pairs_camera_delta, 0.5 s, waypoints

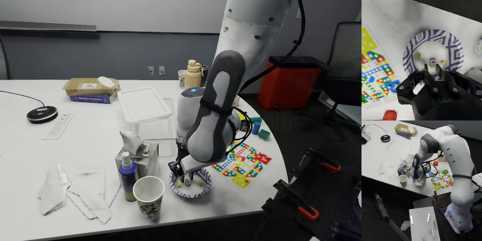R 21 207 717, -4 83 56, -92 19 -34, 31. Camera 590, 4 -83 -56

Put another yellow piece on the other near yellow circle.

position x=+0 y=+0 z=+0 rotation rx=+0.1 ry=+0.0 rz=-0.1 grip=-31
